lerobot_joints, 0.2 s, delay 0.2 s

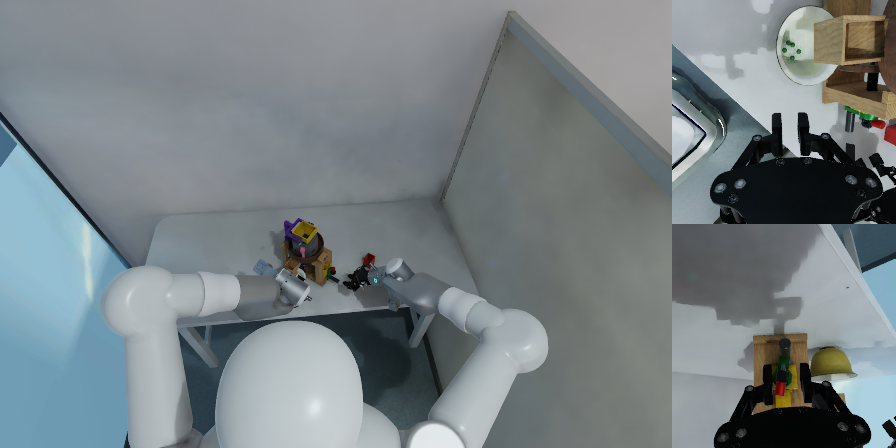R joints 98 43 -122 -83 -98 -21 -19, 547 -126 81, 36 53 -76, -83 56 -1, 25. L joints -126 7 135 -99 136 -37 33, 486 55 135, 45 7 -89, 76 -55 35, 13. Camera -57 -51 1142, 63 -3 -78, -3 -100 1
{"right_j1.pos": 97.6, "right_j2.pos": 43.2, "right_j3.pos": -121.6, "right_j4.pos": -82.6, "right_j5.pos": -97.6, "right_j6.pos": -21.4, "right_j7.pos": -19.2, "right_grip.pos": 35, "left_j1.pos": -125.5, "left_j2.pos": 6.7, "left_j3.pos": 135.4, "left_j4.pos": -98.6, "left_j5.pos": 136.0, "left_j6.pos": -36.6, "left_j7.pos": 33.1, "left_grip.pos": 18}

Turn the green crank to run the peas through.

{"done": true}
